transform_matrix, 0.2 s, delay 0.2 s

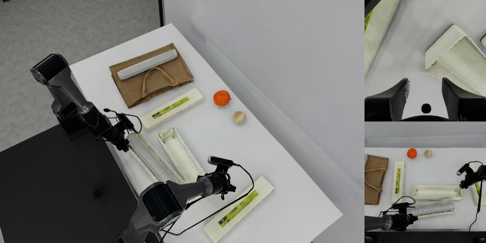R 369 -247 112, 20 22 -96, -66 75 3, 47. L 140 115 91, 26 5 -96, -14 99 1, 40. Camera 85 -472 1157, 26 44 -86, 86 -52 0
right matrix: -0.725 -0.660 0.196 0.369 -0.625 0.750 0.215 -0.247 -0.289 0.033 -0.957 0.112; gripper: 0.047
left matrix: -0.956 -0.138 0.260 0.140 -0.130 0.990 0.048 0.115 -0.264 0.012 -0.965 0.091; gripper: 0.040

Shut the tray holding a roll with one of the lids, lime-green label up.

right matrix: -0.847 -0.479 0.232 0.391 -0.457 0.878 0.145 -0.296 -0.273 0.017 -0.962 0.105
left matrix: -0.956 -0.143 0.258 0.141 -0.136 0.990 0.047 0.115 -0.262 0.010 -0.965 0.092
